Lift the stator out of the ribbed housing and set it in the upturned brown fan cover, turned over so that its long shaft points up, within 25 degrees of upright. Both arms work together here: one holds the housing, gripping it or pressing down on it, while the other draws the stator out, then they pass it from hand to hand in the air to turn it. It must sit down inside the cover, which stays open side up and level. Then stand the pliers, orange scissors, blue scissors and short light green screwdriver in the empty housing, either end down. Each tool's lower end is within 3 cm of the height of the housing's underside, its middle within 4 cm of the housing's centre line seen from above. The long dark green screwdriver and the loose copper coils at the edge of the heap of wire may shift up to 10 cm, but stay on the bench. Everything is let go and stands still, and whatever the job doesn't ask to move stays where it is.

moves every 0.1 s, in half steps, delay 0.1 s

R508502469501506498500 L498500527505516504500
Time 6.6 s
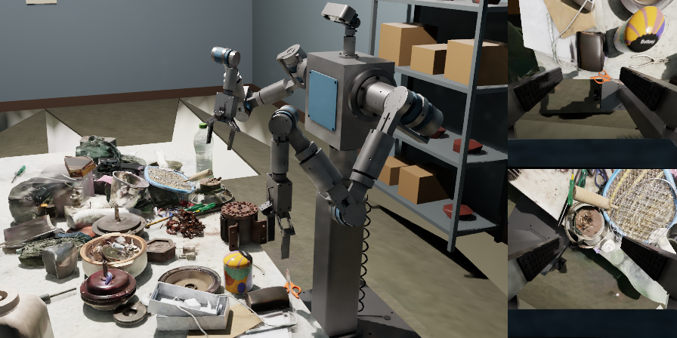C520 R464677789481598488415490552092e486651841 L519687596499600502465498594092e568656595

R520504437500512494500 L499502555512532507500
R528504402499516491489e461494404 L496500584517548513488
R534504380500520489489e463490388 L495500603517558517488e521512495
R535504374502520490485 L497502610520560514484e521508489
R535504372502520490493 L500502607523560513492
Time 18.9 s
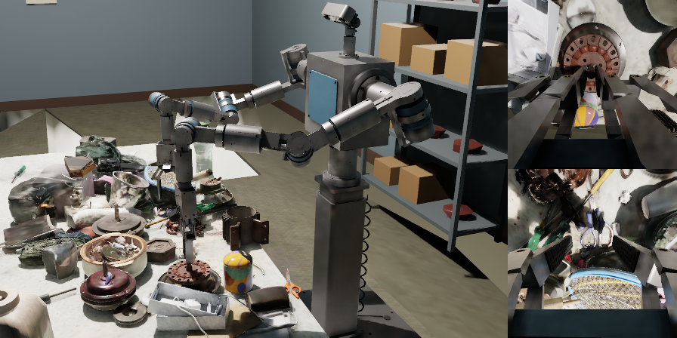C520 R422712745499600501400499503069e476643795 L456701611501600500463500593013e532615611

L499526502
L500520500
L500514500
L500506500500500500524
L500502500500500500524
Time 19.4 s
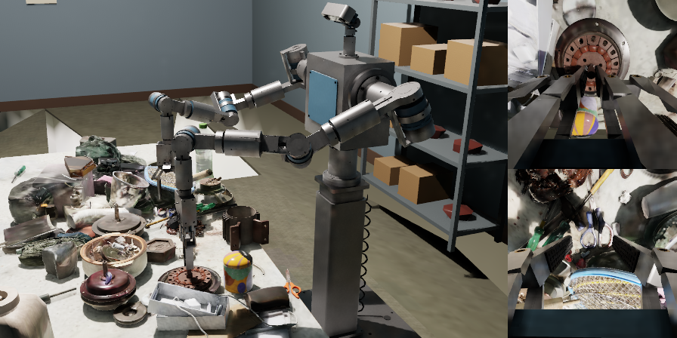C520 R422712745499600501400499503069e476643795 L456706611501600500463500593014e532616613

L498498499500500500520
L501502498500500500505
hold
hold
hold
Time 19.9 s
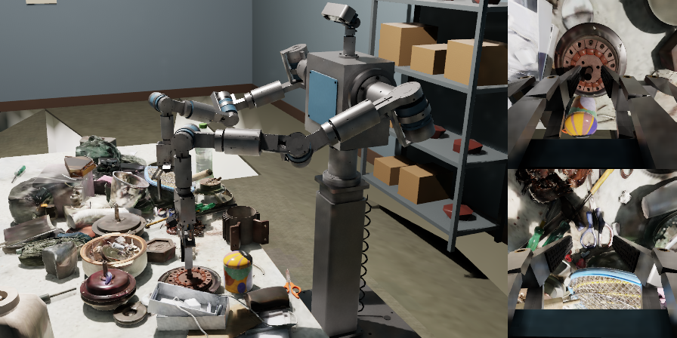C520 R422712745499600501400499503069e476643795 L454704612499600500464500593035e532616613

hold
L500466500
L501432503
L533418502500528500500
L570418501502556501500
L605454493501576498512
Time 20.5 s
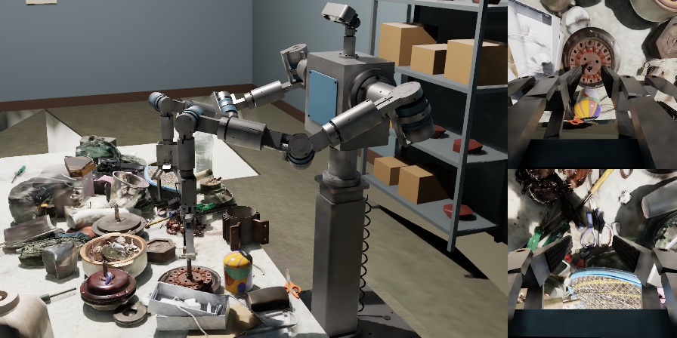C520 R422712745499600501400499503069e476643795 L459690612499600499478500598035e535617607

L618480493501588498512
L628500495499592497521
L627502497498596499515e576558435
L627506497500596500522e576548439
L625506496501594498515
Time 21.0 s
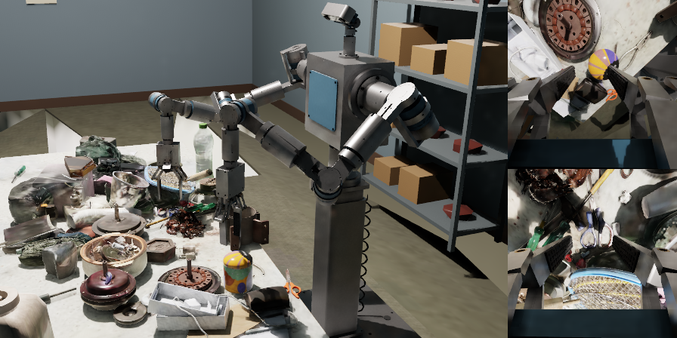C520 R422712745499600501400499503069e476643795 L489685611498600500560501580060e553632587

L628516495499592497516
L627526497498588499509
L623544497503582493505
L618556498508578486500
L576566497504546491500
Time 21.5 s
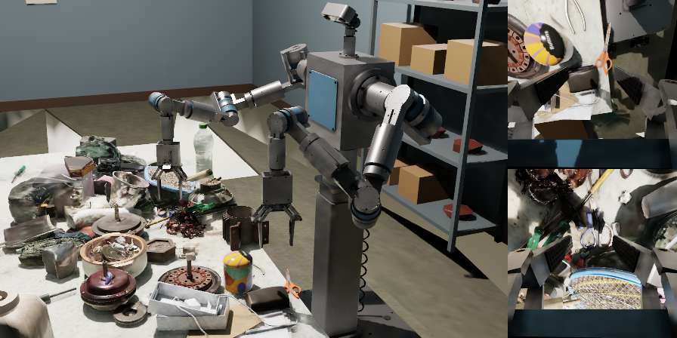C520 R422712745499600501400499503069e476643795 L521692611502600501600498507077e574639573

L535572498501516496500
L513562500
L504548500499502502500
L503524499
L503506499
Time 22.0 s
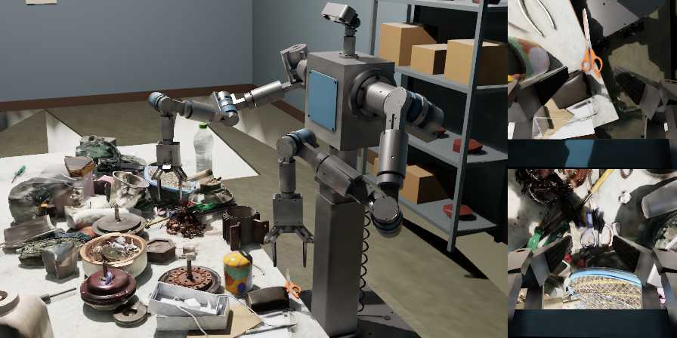C520 R422712745499600501400499503069e476643795 L529707611505600502600495492077e585645571

hold
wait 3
L500524504499498502500
L500550506498498506500
L502570505500500506500
L501578503499500508500
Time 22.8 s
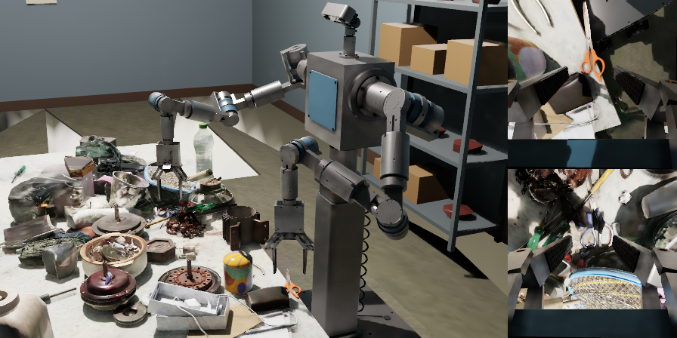C520 R422712745499600501400499503069e476643795 L528714612502600501600498492077e588647572

L504558501
L504534501
L500518500
L500512500
L500506500500500500460
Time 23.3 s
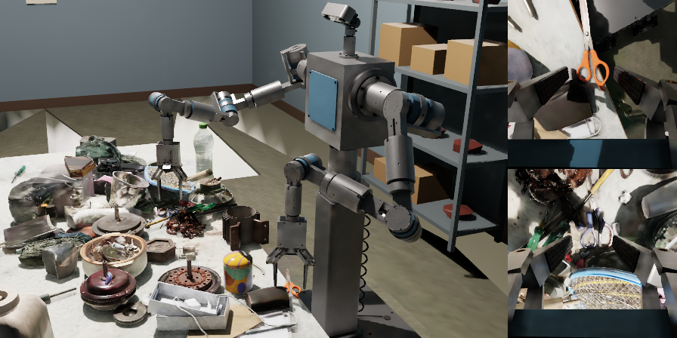C520 R422712745499600501400499503069e476643795 L529725612499600501600501492077e594651573

L500502500500500500460
L500500500500500500460
L500498500500500500460
L506504500499502497465
L504496500498502499466
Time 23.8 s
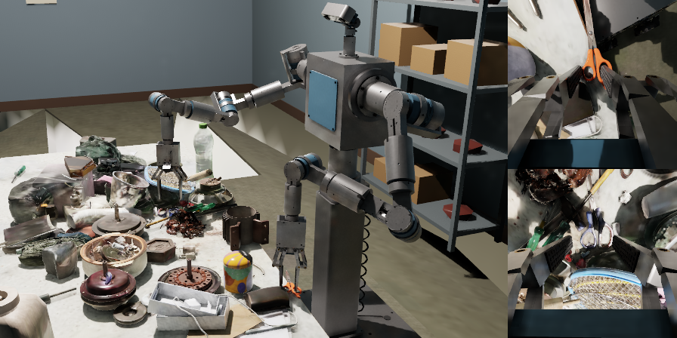C520 R422712745499600501400499503069e476643795 L528724612498600501600502493035e594651573

L502498501500500500466
hold
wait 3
L495502502
L489502507
L483500511
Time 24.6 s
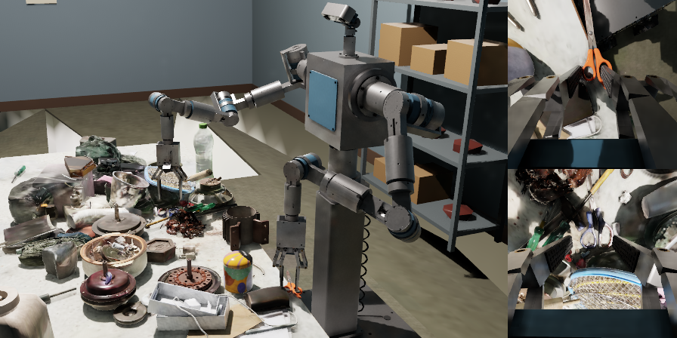C520 R422712745499600501400499503069e476643795 L528724612499600500600501492035e593651573

L478498513
L475500514
L500500500
L500500500
L508514501
